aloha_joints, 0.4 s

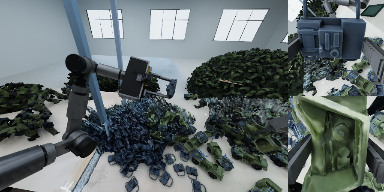R joints 152 -33 -77 -55 47 127 -28, 489 -652 321, 30 32 -90, 5 -95 -32, 47. L joints -148 -114 109 -93 -64 89 64, 479 -96 609, -10 -97 -23, -72 23 -65, 64. Torso joints 644. Base. Camera 137 1 787, 85 -1 -53, 0 -100 1
[-2.578, -1.998, 1.902, -1.624, -1.117, 1.549, 1.117, 0.70, 2.647, -0.568, -1.337, -0.963, 0.817, 2.215, -0.491, 0.51, 0.644, 0.000, 0.000, 0.000]

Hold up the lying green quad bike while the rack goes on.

[-2.578, -1.998, 1.902, -1.624, -1.117, 1.549, 1.117, 0.25, 2.669, -0.534, -1.280, -0.989, 0.831, 2.298, -0.517, 0.02, 0.644, 0.000, 0.000, -0.003]
